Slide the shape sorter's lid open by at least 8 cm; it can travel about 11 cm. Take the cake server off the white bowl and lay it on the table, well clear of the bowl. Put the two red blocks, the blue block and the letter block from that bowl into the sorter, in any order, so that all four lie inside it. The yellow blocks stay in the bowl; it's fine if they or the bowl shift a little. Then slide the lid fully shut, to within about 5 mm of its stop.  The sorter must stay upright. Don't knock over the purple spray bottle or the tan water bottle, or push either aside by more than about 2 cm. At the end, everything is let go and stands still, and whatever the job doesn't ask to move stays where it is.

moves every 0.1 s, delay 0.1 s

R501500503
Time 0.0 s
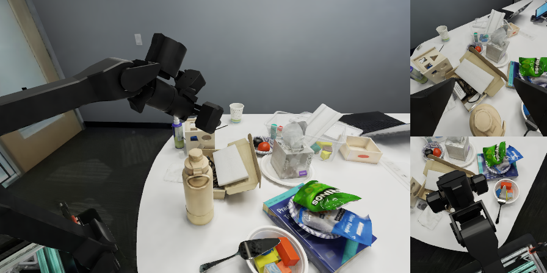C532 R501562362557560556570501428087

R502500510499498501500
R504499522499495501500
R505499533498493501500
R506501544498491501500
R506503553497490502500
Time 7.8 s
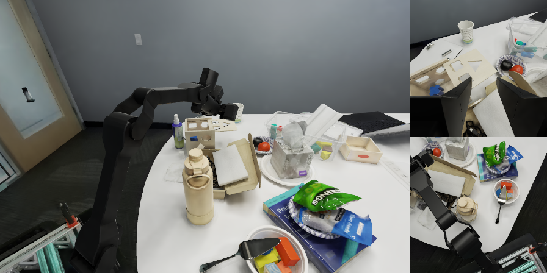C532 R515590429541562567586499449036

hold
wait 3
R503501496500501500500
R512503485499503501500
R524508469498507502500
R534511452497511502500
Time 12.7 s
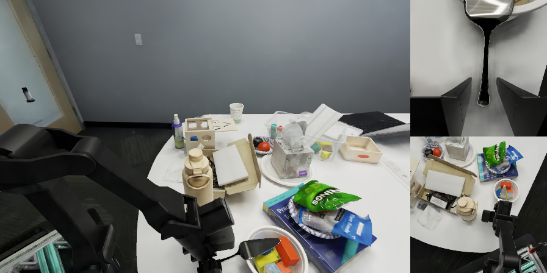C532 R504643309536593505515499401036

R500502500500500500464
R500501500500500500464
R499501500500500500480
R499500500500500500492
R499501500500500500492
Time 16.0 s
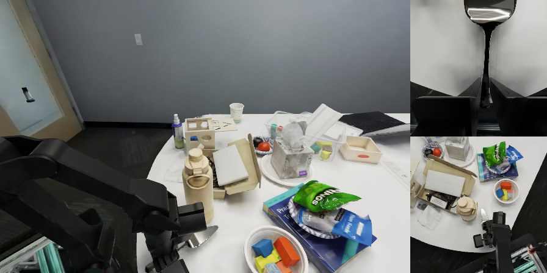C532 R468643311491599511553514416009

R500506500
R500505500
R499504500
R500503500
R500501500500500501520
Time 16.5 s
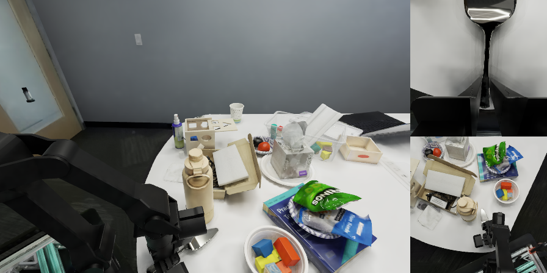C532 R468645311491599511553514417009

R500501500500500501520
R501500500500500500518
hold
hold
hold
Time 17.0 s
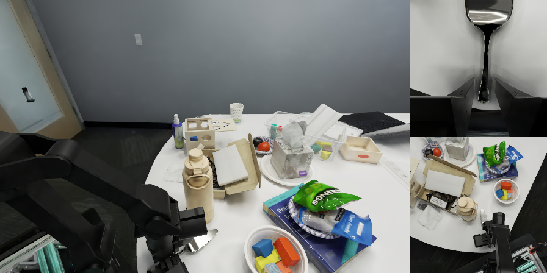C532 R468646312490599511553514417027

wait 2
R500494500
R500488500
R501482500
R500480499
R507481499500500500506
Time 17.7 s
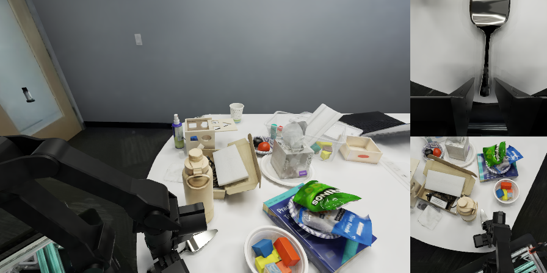C532 R468641311490599511553515417027

R514484499500500500506
R527479499500501499515
R535473498500501499511
R539469495500501499517
R539469493500501500509
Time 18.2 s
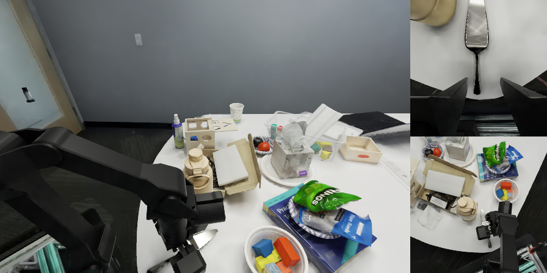C532 R479630311491599512552515416048

R538470490500501500518
R538471489500500500509
R529477490499500500511
R520484492
R509493496
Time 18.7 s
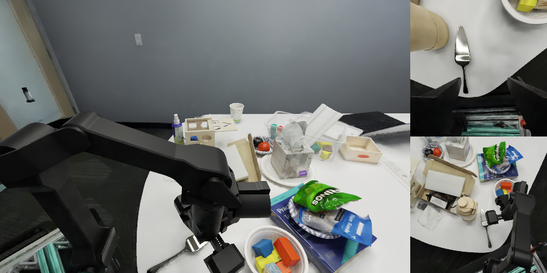C532 R496617306491599511552514416071

R503497499
hold
hold
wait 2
R507500500500501499500
R526501501499505496500
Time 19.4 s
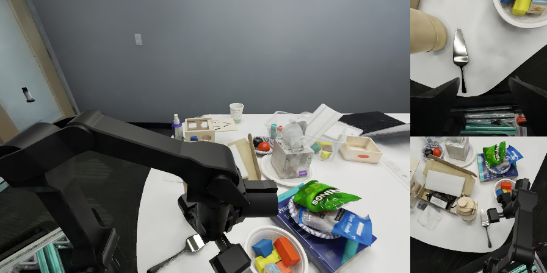C532 R498616305491599511552514416073

R549502503497509493500
R568505506496512492500
R577509509496513490500
R579513511497514489500
R571514512498513490500
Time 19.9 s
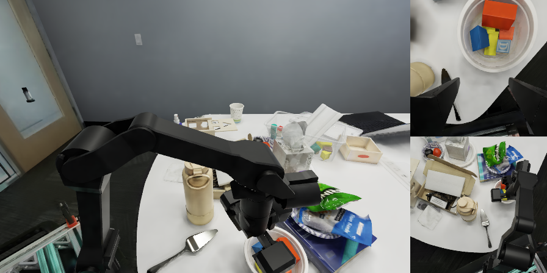C532 R527619308505600506538504407073

R557513511499511492500
R535509507500507495500
R515504503500503497500
R503501500
hold
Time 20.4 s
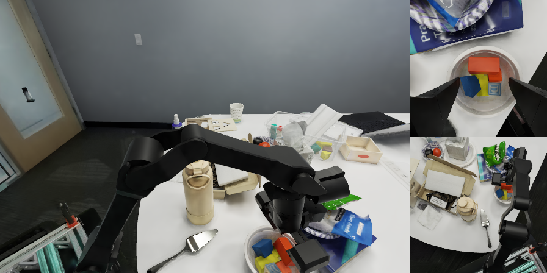C532 R546625312515599503525499403073

hold
hold
R502505500
R504510500500501500500
R505514500
R505513500499501500500
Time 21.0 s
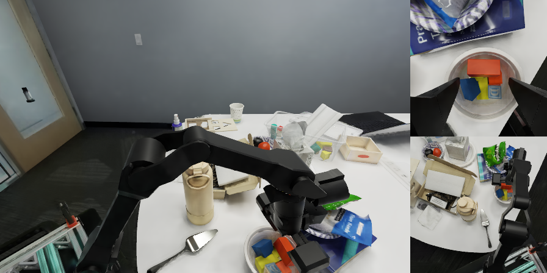C532 R547627312515599503525499403073

R503514500
R503514500
R502516500
R502509500
R501507500
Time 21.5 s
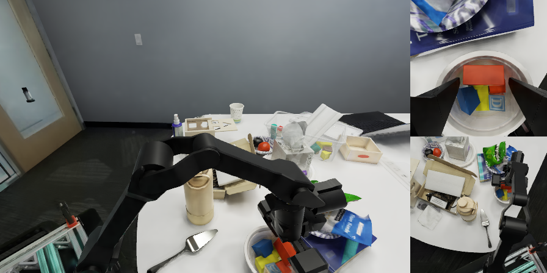C532 R549634312515599502524498403073

R502506500
R501505500
R500504500
R500501500500500500460
R500501500500500500460
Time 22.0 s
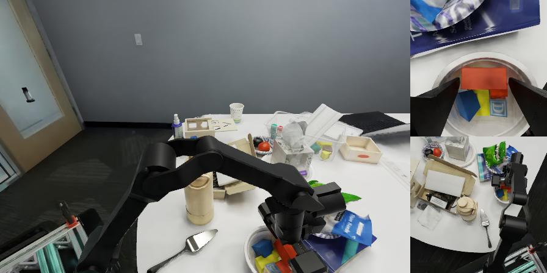C532 R549636312515599502524498403066

R500501500500500500460
R499501500501500501460
R500500500500500500460
R500500500500501500460
R499496500
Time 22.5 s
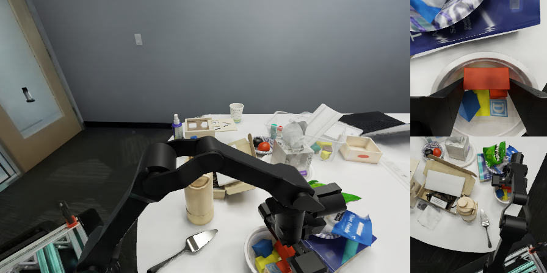C532 R549636312515599502524498403055

R499491500
R498476500
R497463499
R496467509501496498490
R495476520502493496490
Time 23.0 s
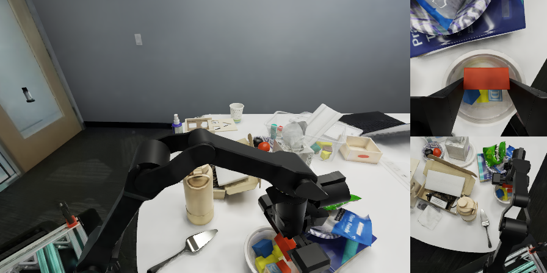C532 R548627312515599502524498403055

R494482525502492495490
R493481525503492495490
R493480523502492496490
R493481524502492496490
R492481523503492496490
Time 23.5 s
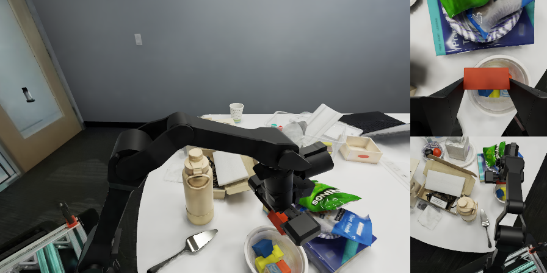C532 R545617323521597508536499407055

R492481523503492495490
R491481523503492496490
R491481524503492496490
R490480523503492496490
R490480522503492496490
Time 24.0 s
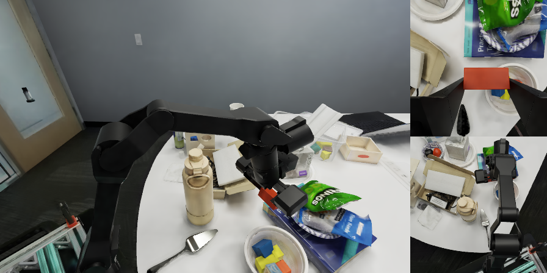C532 R541608335526595516549501413055

R489480522503492495490
R489481523504492496490
R489481522504492496490
R488481522503491496490
R492487513502495497490
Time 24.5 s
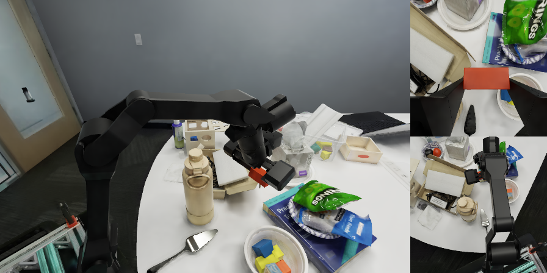C532 R536599346530592525560502420055

R498495504
hold
hold
hold
hold
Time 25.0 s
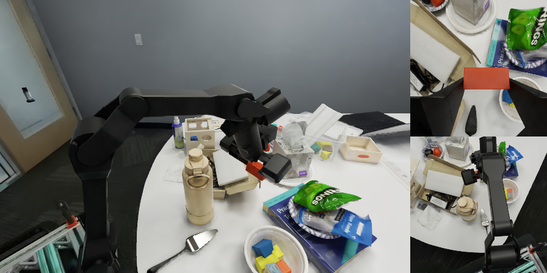C532 R534597348531591527563501422055

R501499508500498500490
R501499530501493498490
R499500559503486496490
R492501585505480495490
R481502606507476495490
R466504618507474494490
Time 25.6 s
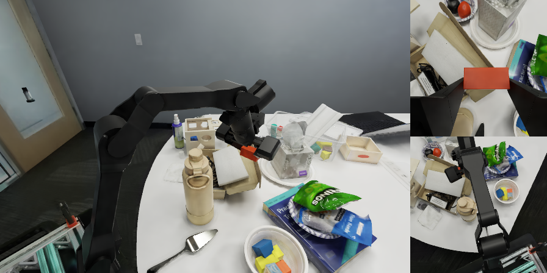C532 R533597374529588537578501437055

R449507622508472494490
R434509616508472495490
R425509604508474496490
R425509584507478497490
R437508561506483499490
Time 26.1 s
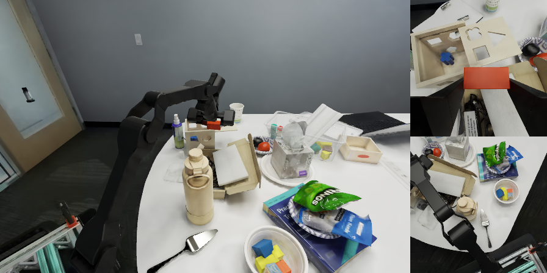C532 R503602431513580558598500479055

R461505535504490499490
R486501513502496499490
R498499503
hold
hold
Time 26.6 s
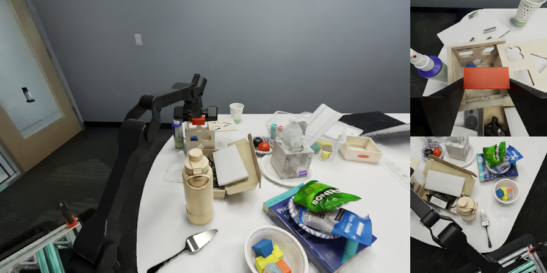C532 R489604443506577563600500491055

hold
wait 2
R500506503
R501510505
R501513506
R501514507
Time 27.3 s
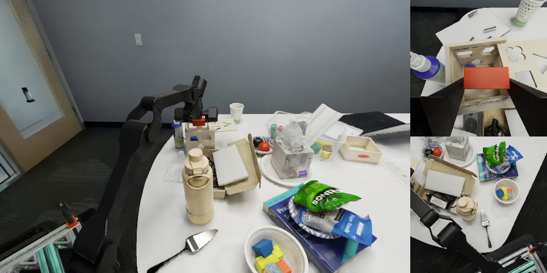C532 R490607445506577563600499491055

R501513507
R501512507
R501513507
R501513508
R501508505
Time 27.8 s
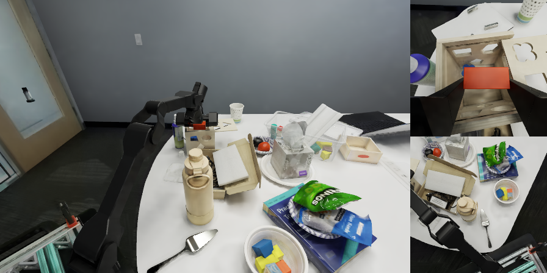C532 R490614448506577563600499492055

R500505503
R501504502
R500502502500500500514
R499501501500500501514
R500499500500500500514
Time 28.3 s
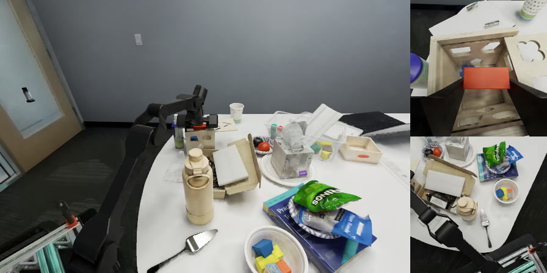C532 R490617449506577563600499492062

R501500500
hold
hold
hold
hold
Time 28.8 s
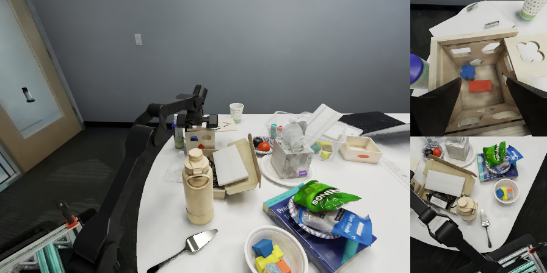C532 R490617449506577563600499492068

R500489494
R499479488
R498471484
R499468483
R504475482501503501500
R510481482502505502500
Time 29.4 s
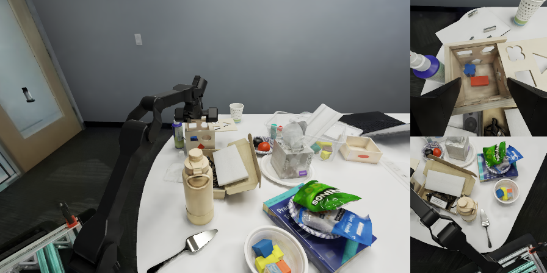C532 R490605443506577563600499491068

R518480473503509504500
R523472464504512505500
R525468459505514505500
R524468458506514504500
R522468458506514504495
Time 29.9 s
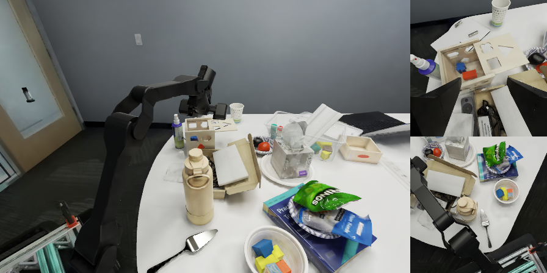C532 R499593430513574566597506475068

R521468458506514504495
R518467457506514505500
R517468457506515504500
R512474466504512503500
R509481475503508502500
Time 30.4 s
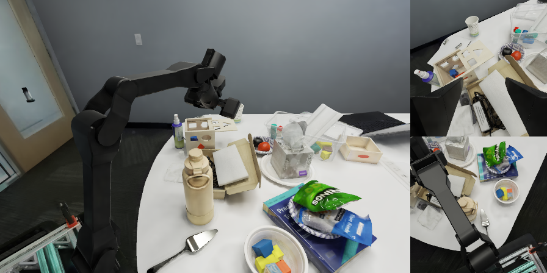C532 R510575407526568569586517451062

R503491488502503502500
R501497495
hold
hold
hold
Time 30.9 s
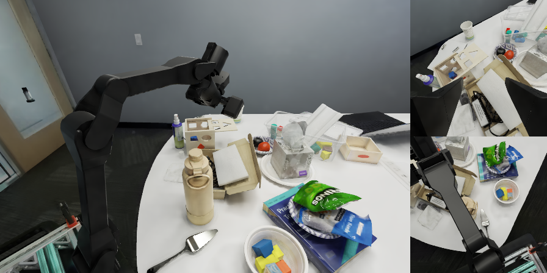C532 R511571402528567569583519447062

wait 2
R503502498499502501500
R510510492497507505500
R522520483496513511500
R531531473494519516500
R538539462493526521500
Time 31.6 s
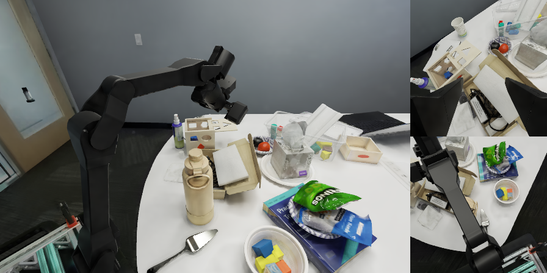C532 R517576397530572563574525437062

R540544452492531524500
R540548443491535526500
R537549435491538527500
R532549429491541528500
R525547426491543527500
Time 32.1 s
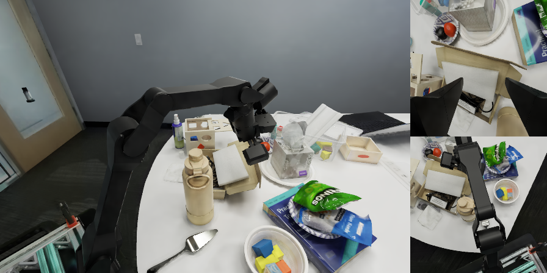C532 R535599370522591535513532406062

R518545424490543527500
R510540425490542525500
R503535430491540523500
R498530437491536521500
R495524446492531519500
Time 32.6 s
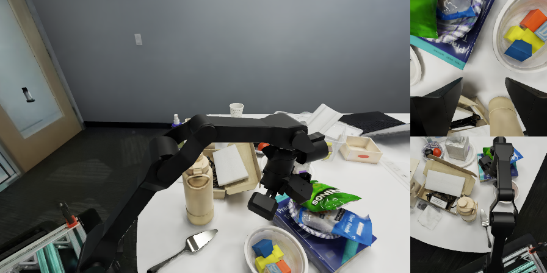C532 R541619333496599511437506422062

R493518457493525515500
R494513468495519511500
R496507481497511506500
R498502493499504502500
hold
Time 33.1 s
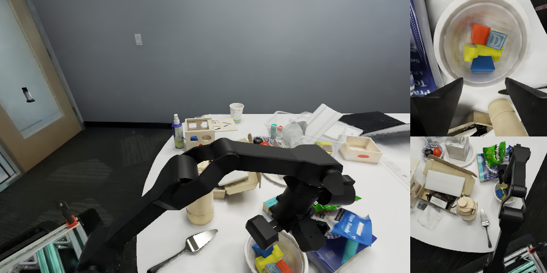C532 R538626317479598506416485448062

hold
hold
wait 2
R499506500
R498511501
R498516500
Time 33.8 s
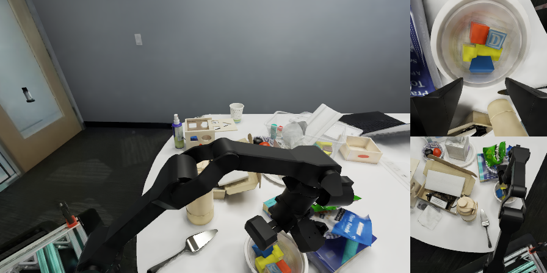C532 R538627317478597506416485448062

R498515501
R498514500
R497514500
R497515501
R499509501
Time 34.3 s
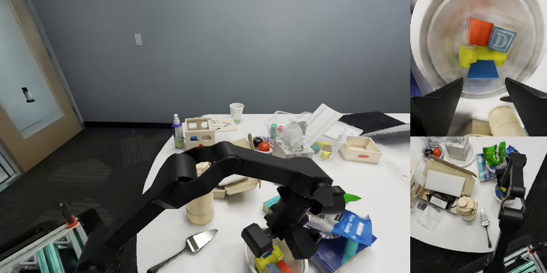C532 R536635317479597506416485448062

R499506501
R499507500
R499506500
R500503500
R500502501500500500460
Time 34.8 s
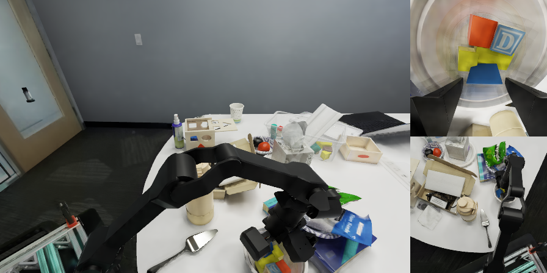C532 R536638317479598506416485448062

R500501500500500500460
R500500500500500500460
R500500500500500500461
R500500500500500500461
R500500500500500500461
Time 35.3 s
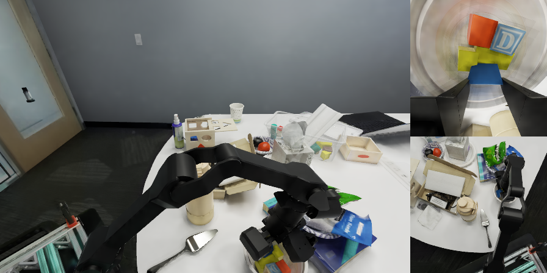C532 R536638317479598506416485448041

R500495500
R501490500
R502477499
R503465499
R502470505501497497490
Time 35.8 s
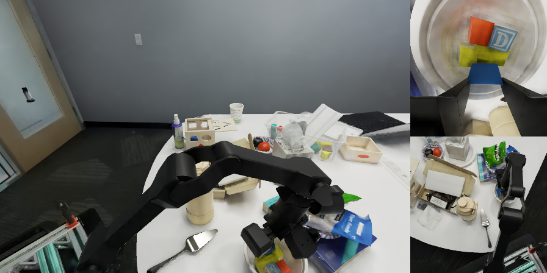C532 R537632317479598506416485448041

R500480511501494495490
R498482520502489492490
R497476525502486490490
R497472529503485489490
R496472529503485489490
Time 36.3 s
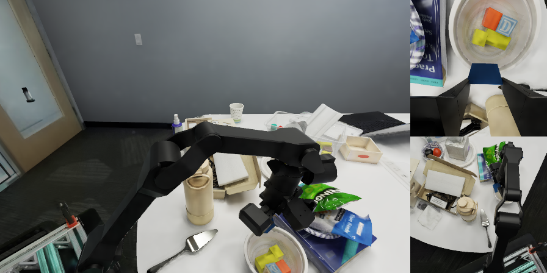C532 R536620326489599506424496435041

R494473529504484489490
R494473529504484489490
R493473529504484489490
R492473529504485489490
R491473529505484489490
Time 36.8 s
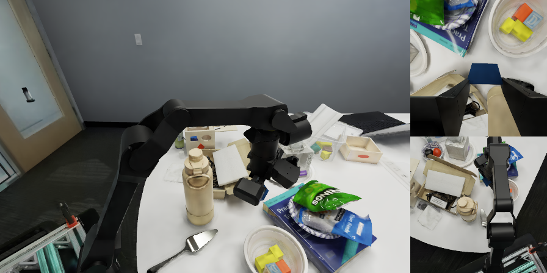C532 R533606340506599512445513418041

R491472528505484489490
R490472528506484490490
R489472528506485490490
R488472528506485490490
R487472528506484490490
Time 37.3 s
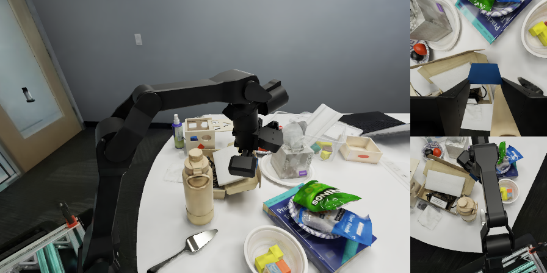C532 R529593355518595524472529408041

R489478522505487492490
R493483516504491494490
R497491508502496497490
R499496503
hold
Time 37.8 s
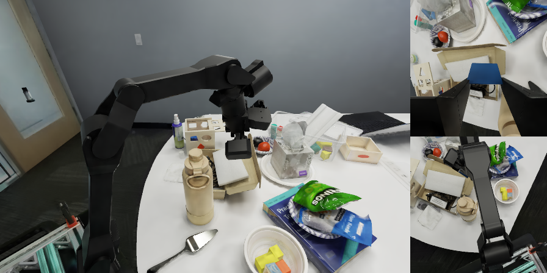C532 R525584363523591534491537407041

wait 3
R501500504500498499490
R501502515500492497490
R500505530500484494490
R498508544500476491490
R495509557501470488490
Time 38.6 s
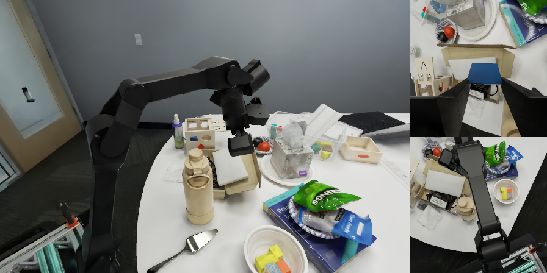C532 R525585371523590538507537407041

R489511567501466486490
R483513574501462484490
R476516578502460483490
R469516579503460482490
R461517577504461481490
